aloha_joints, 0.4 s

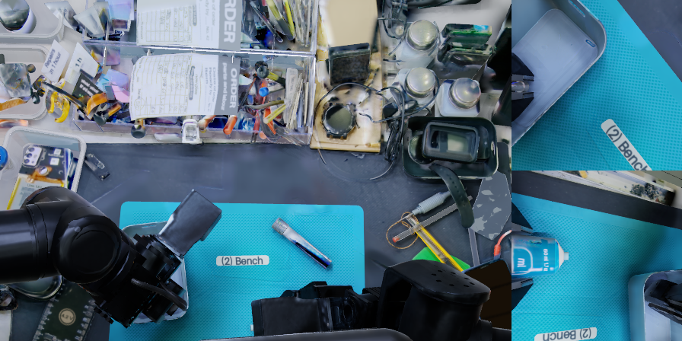R joints -13 -43 73 -126 3 55 29, 186 -32 18, -1 47 -88, 100 3 1, 44. L joints -59 43 -107 -108 111 46 50, 238 146 17, 1 0 -100, -66 -75 -1, 11. Camera 132 16 1118, 24 -1 -97, -5 -100 0
[-1.037, 0.750, -1.868, -1.883, 1.945, 0.806, 0.880, 0.10, -0.229, -0.747, 1.267, -2.194, 0.052, 0.955, 0.514, 0.41]

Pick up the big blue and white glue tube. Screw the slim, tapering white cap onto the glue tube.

[-1.037, 0.750, -1.868, -1.883, 1.945, 0.806, 0.880, 0.00, -0.224, -0.749, 1.263, -2.191, 0.044, 0.943, 0.514, 0.00]
